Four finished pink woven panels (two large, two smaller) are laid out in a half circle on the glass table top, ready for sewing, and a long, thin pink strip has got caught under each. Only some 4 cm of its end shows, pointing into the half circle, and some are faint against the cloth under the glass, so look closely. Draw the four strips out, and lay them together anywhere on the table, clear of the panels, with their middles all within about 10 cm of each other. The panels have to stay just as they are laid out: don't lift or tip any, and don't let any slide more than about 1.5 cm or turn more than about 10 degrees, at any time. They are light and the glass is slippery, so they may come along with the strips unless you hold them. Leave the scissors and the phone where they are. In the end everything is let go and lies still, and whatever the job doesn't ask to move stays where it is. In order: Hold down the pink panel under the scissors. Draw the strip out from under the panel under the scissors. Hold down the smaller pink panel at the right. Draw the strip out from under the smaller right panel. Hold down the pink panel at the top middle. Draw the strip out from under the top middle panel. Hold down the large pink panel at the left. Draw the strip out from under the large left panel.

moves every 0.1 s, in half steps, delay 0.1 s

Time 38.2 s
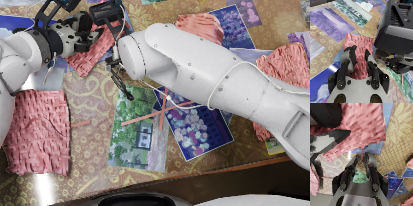C573 R517713329486595527590501543021e594638276 L504705344572546552568467434022e452651237

L499514493
L499514493
R501502499 L499514493
R503504497 L499514493
R504506496 L499514493
R504506496 L499514493
R504506496500500500484 L499514493
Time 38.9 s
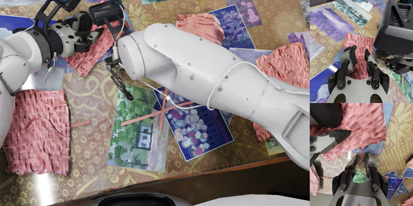C573 R517713329486595528590501543021e594638276 L504705344572546552568467434022e452651237

R504506496500500500484 L499514493
R504506496500500500491 L499514493
R501504496 L499514493
R503504497 L499514493
R503504497 L499514493
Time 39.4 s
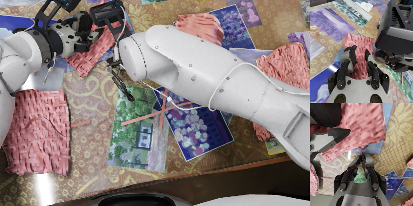C573 R517714329485595528590501543004e595639276 L504705344572546552568467434022e452651236

R503504497 L499514493
R503504497 L499514493
R503504497 L499514493
R503504497 L499514493
R503504497 L499514493
R503504497 L499514493
R503504497 L499514493
R503504497 L499514493
R506500494499500499496 L497516492
R510498490 L497518489
R524498484 L494520489
R534496480 L494520489
R549498470 L494522489
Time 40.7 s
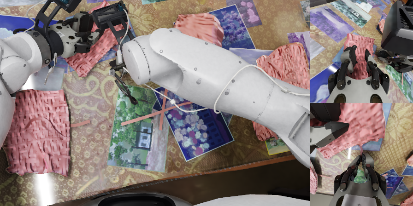C573 R520713326486595527590501543004e600640275 L505705344573545552567467434022e451651236

R558498464 L494522489
R565498460e576524480 L493522490e487492502
R565494457e576524474 L493522490e486492503
R549494464 L493522490496500504500
R549494464 L493520490496500504500
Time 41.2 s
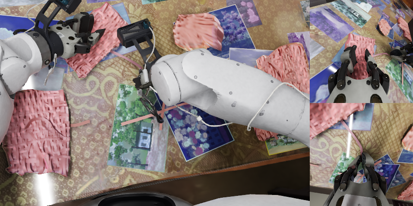C573 R533712317486595527590501543004e614643273 L505705344573545552567467434022e450650237

R553492460 L493520490496500504500
R546496464 L493520490496500504500
R546500464e549514470 L494520492
R544500464e548516463 L494520492
R541504461 L494520492
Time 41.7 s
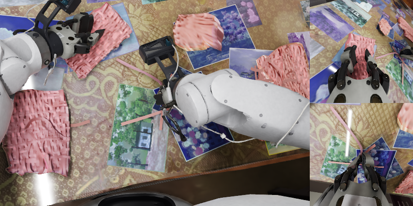C573 R545711307486595527590501543004e627645268 L505705344573545552567467434022e450650237

R524500479 L494518492e490492502
R520500486 L494518492e487492502
R517500483 L494520492
R518502481 L494520492
R517500486e515512476 L494518492
